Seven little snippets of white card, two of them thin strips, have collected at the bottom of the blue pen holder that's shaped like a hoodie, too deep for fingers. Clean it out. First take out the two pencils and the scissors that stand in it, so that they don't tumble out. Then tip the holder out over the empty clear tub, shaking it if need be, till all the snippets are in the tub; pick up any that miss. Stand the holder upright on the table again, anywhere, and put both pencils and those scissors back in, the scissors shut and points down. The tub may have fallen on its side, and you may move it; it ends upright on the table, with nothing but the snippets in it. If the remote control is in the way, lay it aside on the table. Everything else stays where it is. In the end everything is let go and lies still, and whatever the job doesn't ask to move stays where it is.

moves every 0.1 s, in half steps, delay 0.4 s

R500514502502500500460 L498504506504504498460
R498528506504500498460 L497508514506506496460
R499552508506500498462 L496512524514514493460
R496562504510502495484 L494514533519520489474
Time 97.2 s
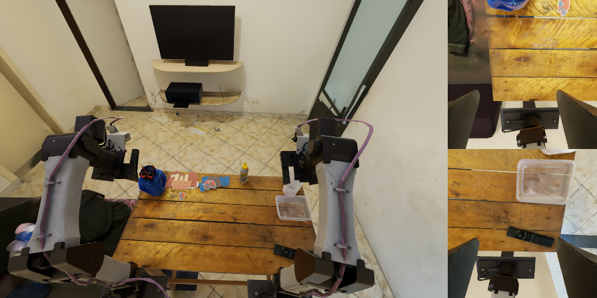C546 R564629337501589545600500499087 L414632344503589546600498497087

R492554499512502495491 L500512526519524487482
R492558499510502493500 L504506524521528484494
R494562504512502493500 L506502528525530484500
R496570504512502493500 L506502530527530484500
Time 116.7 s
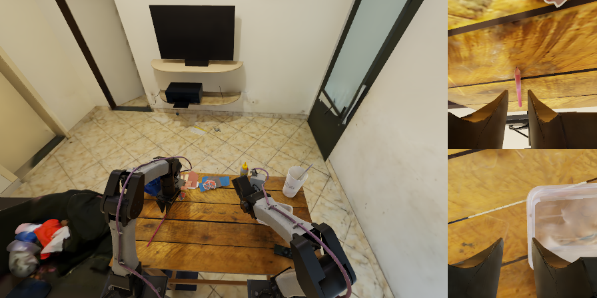C546 R535687346528577558594489468032 L434698347493599486594502467021

R511506491 L495424514546506476500
R506504494 L497422514546506476500
R504502496 L499424514547508478500
L499424512547508478500
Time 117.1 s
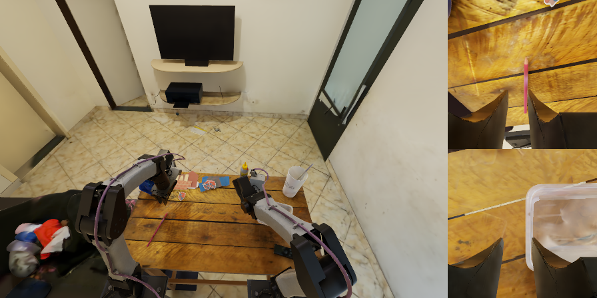C546 R536688345528577557594488469032 L433686352503599516595503468021

L499424510547508478500
L499424510549508478500
L499424512549510478500
L499424512547510478500
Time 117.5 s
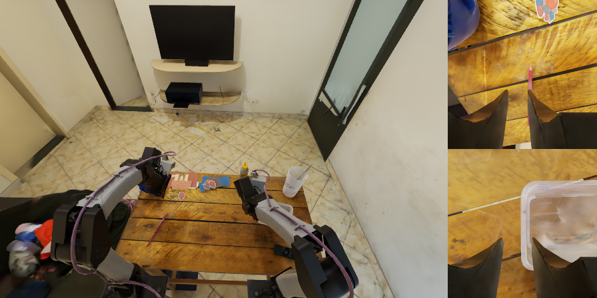C546 R536688344528577557594488469032 L432678355511592537595502468021

L490428529547510480500
L485430543547510480500
L478440556543512483500
L476450558537512483500
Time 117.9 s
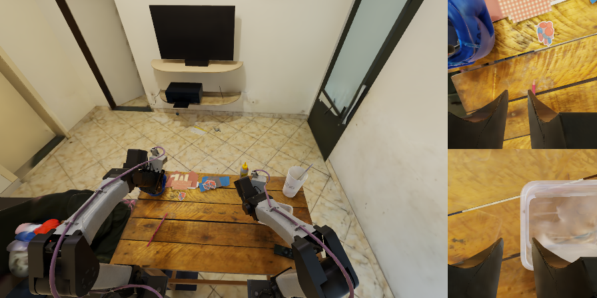C546 R536688344528577557594488469032 L430668359519578560595501468021

L476458558533514485500
L489478535517512491500
L492478531515512491500
L491468537519512493500
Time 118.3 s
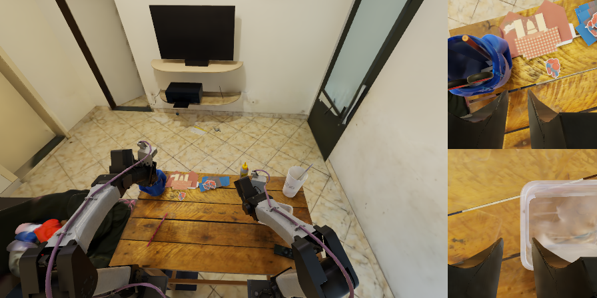C546 R536688344528577557594488469032 L425658370524558578595502469021

L485462539521510492500
L489462535520508495500
L490456531520508495500
L492456527520508497500
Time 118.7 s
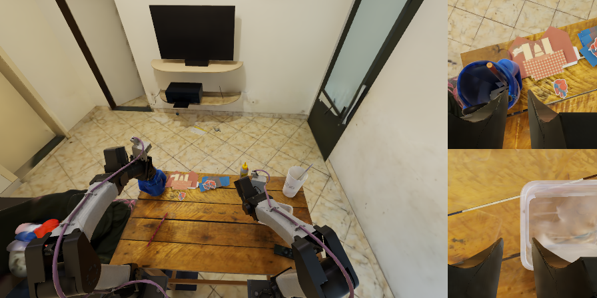C546 R536688344528577557594488469032 L422658377529550581594500467021

L492456523518506497500
L494456521516506497500
L492458521514506495500
L490456523516504495500
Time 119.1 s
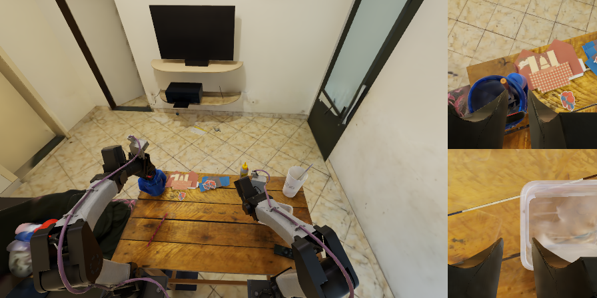C546 R536688344528577557594488469032 L420658381531545584594500466021

L490452525518504497500
L495450518516504497500
L497456512512504499500
L497456510512504499500
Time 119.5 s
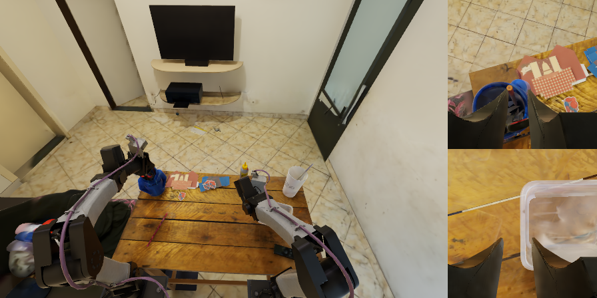C546 R536688344528577557594488469032 L419658384532542585594499465021

L497454510512504499500
L497456508512504499500
L497456508512504499500
L496462506510504499500
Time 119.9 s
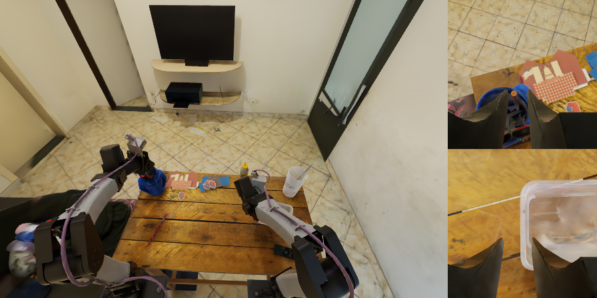C546 R536688344528577557594488469032 L419657385532540586594499465021

L498474504506504500500
L500484500
L502494498
hold
hold
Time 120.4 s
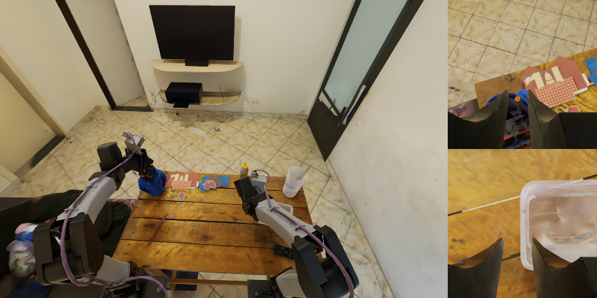C546 R536688344528577557594488469032 L418652386534536587593500464021

hold
R504510504 L500510500
R509520507 L498518502
R513532507498498498500 L500530504
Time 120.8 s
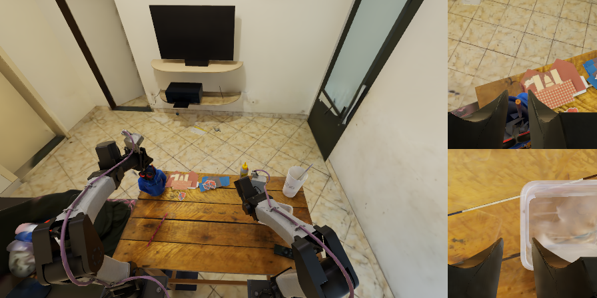C546 R536688344528577557594488469032 L418652386535536587593500463021

R512540503494494496500 L500544502
R510538499492494497500 L502554498492498501500
R508540497490494497500 L502564496488498499500
R506536498490494497500 L502562498490498499500
R506536498490494497500 L502562498490498499500
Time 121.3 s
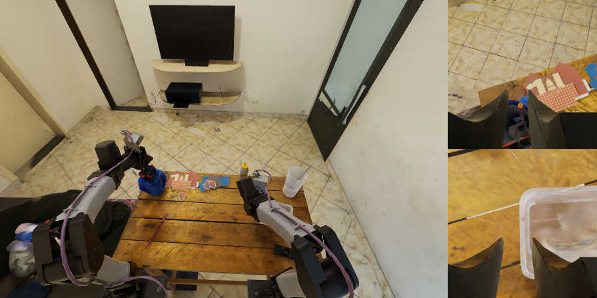C546 R538690347528575560594491467032 L418650388534532588593503463021

R504532496492496497500 L504558496490498499500
R504530498492496497500 L504558496490498499500
R504532498492496497500 L504558498490498499500
R502530498492496497500 L504556496490498499500
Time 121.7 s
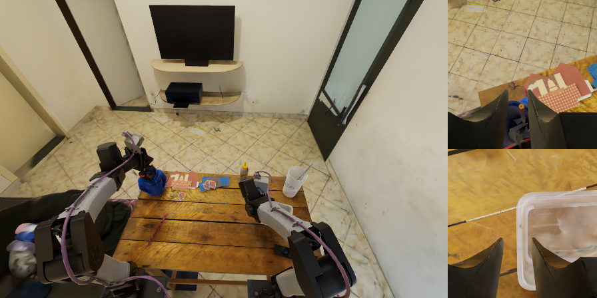C546 R539693347527576559594490469032 L418653388534532588593502463021

R502528496492496497500 L504554496488498499500
R502524496492498499500 L506550496490498499500
R502522496492498499500 L506548496490498499500
R500520494492498499500 L504546494490498499500
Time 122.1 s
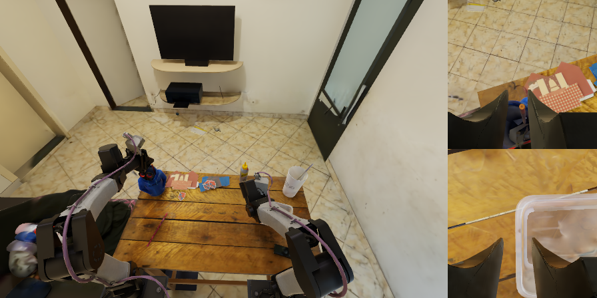C546 R540695348528576559595490469032 L418655388534532588593503463021

R498520494494496498500 L504546494490498499500
R498518496494496498500 L504546494490498499500
R500518494492496499500 L506546494490498499500
R500514496494498498500 L502538496490498499500
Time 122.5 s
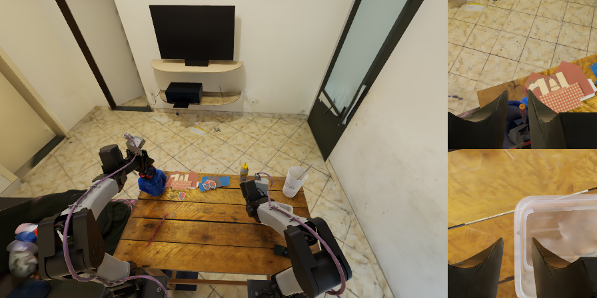C546 R540696348528576559595490469032 L418656389534532588593503463021

R500508498 L500520498
L502506500
hold
hold
